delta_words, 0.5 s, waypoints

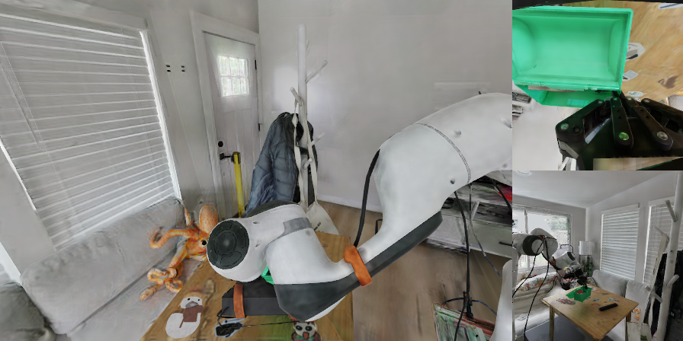R -11 477 455, 13 80 59, -99 8 10, 3. Camera 578, -2 36 93, 100 6 0

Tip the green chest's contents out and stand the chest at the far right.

R right 1 down 1 tipaway 0 close 3
